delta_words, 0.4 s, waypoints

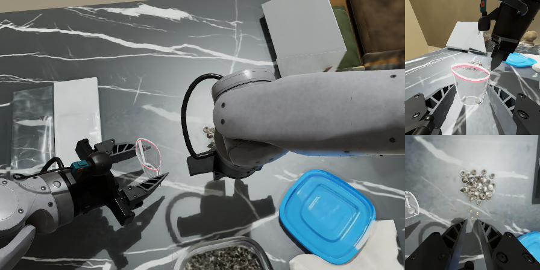R 46 837 348, -3 99 14, 97 0 24, 18. L -76 819 353, 76 40 51, 56 0 -83, 51. Camera 859, 0 90 44, 100 0 0

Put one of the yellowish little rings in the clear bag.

R left 1 down 7 away 1 tipaway 0 close 1 L right 0 close 6
